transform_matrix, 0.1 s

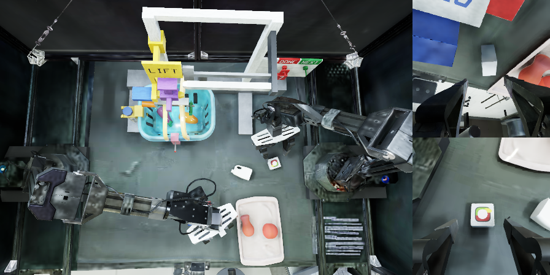R 61 -266 58, -58 -19 -79, -31 95 0, 59. L -181 -63 74, -34 -21 -92, 52 -85 0, 47. Camera 1 -1 899, 14 -3 -99, 0 -100 3
right matrix: -0.754 -0.309 -0.579 0.061 -0.244 0.951 -0.190 -0.266 0.609 -0.002 -0.793 0.058; gripper: 0.059
left matrix: 0.783 0.524 -0.336 -0.181 0.480 -0.852 -0.210 -0.063 -0.396 0.003 -0.918 0.074; gripper: 0.047

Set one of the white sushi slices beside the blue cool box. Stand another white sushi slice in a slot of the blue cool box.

right gripper: 0.060
left matrix: 0.769 0.537 -0.346 -0.177 0.486 -0.843 -0.229 -0.067 -0.414 0.008 -0.910 0.081; gripper: 0.048
